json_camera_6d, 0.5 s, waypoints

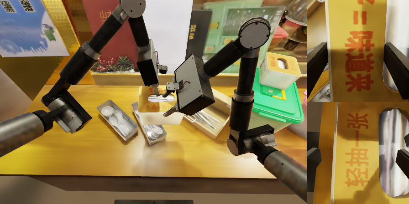R 44 7 493, -53 48 70, 0 -83 56, 70. L 15 -51 561, 26 70 67, 0 69 -73, 45. Base. Head 0 50. Camera 734, 0 -64 -77
{"right": {"position": [0.044, 0.007, 0.493], "rotation": [-0.850, -0.292, -0.439, -0.003, -0.830, 0.558], "gripper": 0.070}, "left": {"position": [0.015, -0.051, 0.561], "rotation": [0.967, -0.188, -0.174, 0.003, 0.688, -0.725], "gripper": 0.045}, "base": [0.000, 0.000, 0.000], "head": [0.000, 0.868]}

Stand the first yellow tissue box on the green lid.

{"right": {"position": [0.044, 0.007, 0.493], "rotation": [-0.850, -0.292, -0.439, -0.003, -0.830, 0.558], "gripper": 0.070}, "left": {"position": [0.018, -0.060, 0.547], "rotation": [0.966, -0.191, -0.172, 0.007, 0.688, -0.725], "gripper": 0.000}, "base": [0.000, 0.000, 0.000], "head": [0.000, 0.868]}
